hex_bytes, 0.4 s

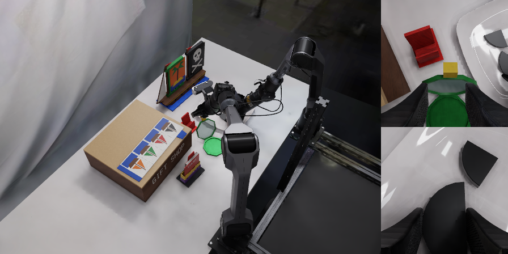R 170 1139 943, -64 77 6, 9 0 100, 39. L 62 991 842, -22 90 38, 86 0 51, 37. Camera 1158, 0 79 61, 100 0 0

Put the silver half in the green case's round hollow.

8517FC76B8057EE7F6B2E800800800800800800A16
